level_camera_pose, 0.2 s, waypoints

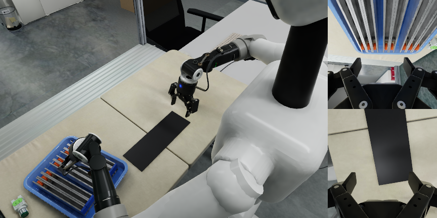R 66 750 656, -16 98 -13, -64 -1 77, 89. L -338 740 428, -55 78 30, -47 1 -88, 82. Camera 881, 0 75 66, 100 0 0
R516687414484598487436499577089 L415685357445578530453501412082

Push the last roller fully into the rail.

R516688414484598487436499577089 L421686363442573535452503412089
